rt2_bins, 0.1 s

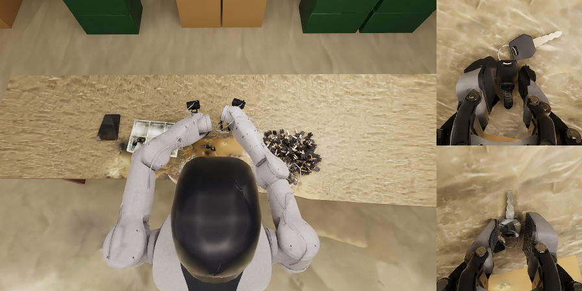R 590 -107 12, 27 -11 -96, -36 -93 0, 30. L 603 97 14, 46 10 -88, 21 -98 0, 24. Camera 68 -20 1160, 33 1 -94, 0 -100 -1

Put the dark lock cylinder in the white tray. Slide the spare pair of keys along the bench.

0 128 128 128 127 128 128 217 128 128 128 128 128 128 255
